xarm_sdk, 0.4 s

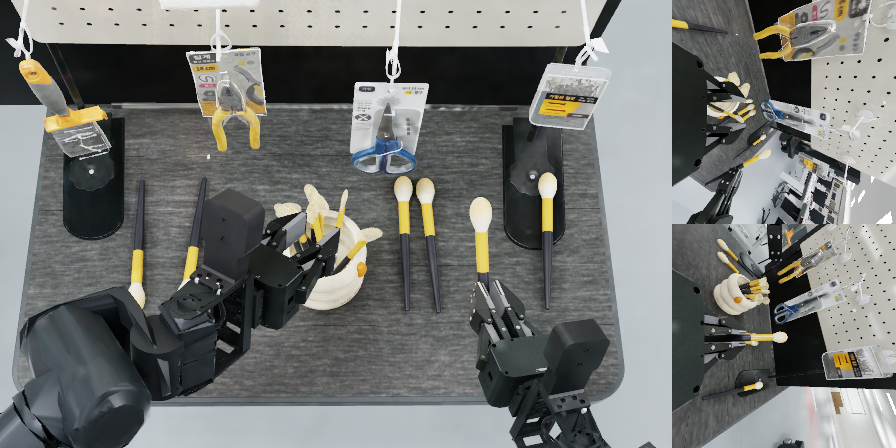R 470 -162 150, 89 31 -32, 24 -94 -23, 12. L 506 33 225, 73 -50 -47, -47 -86 19, 35. Camera 132 -9 1143, 39 2 -92, 5 -100 0
right.set_servo_cartesian([469.7, -162.2, 150.1, -144.7, -66.5, -18.7])
right.set_gripper_position(98)
left.set_servo_cartesian([505.7, 33.3, 224.9, 158.2, -59.7, -9.4])
left.set_gripper_position(281)

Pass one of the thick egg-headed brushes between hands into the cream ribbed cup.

right.set_servo_cartesian([463.9, -116.8, 176.5, -126.0, -70.6, -33.2])
right.set_gripper_position(0)
left.set_servo_cartesian([503.3, 33.4, 238.4, 155.9, -58.3, -8.6])
left.set_gripper_position(289)
